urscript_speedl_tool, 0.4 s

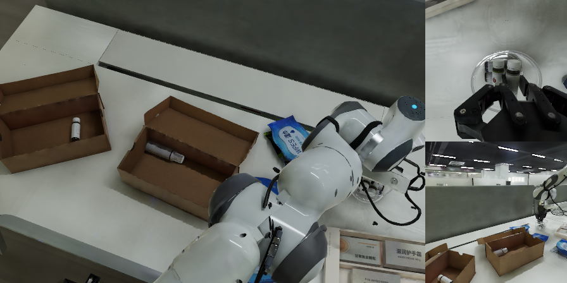R 428 1192 583, 0 100 0, -88 0 47, 24. Camera 1253, 0 86 50, 100 0 0

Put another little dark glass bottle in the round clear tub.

speedl(in_tool([-0.003, 0.002, 0.001, 0.00, -0.01, -0.01]), a=5)
rq_move(137)
